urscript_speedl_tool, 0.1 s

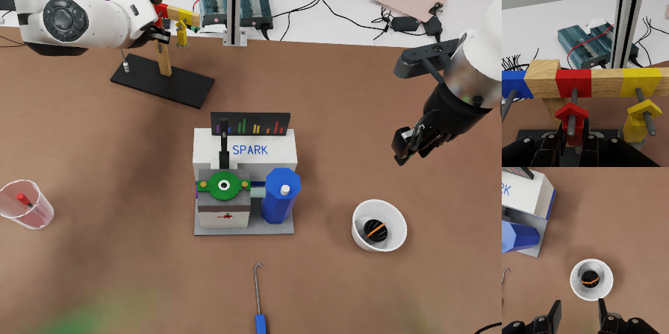R 321 523 332, 0 100 0, 93 0 36, 46. L -193 628 736, 23 63 74, 95 3 -32, 21. Camera 848, 6 87 49, 100 -7 0

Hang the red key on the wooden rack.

speedl(in_tool([0.000, 0.000, 0.000, 0.00, 0.00, 0.00]), a=5) # right
rq_move(123) # right
speedl(in_tool([-0.004, 0.001, -0.005, 0.00, 0.00, 0.00]), a=5) # left
rq_move(254) # left
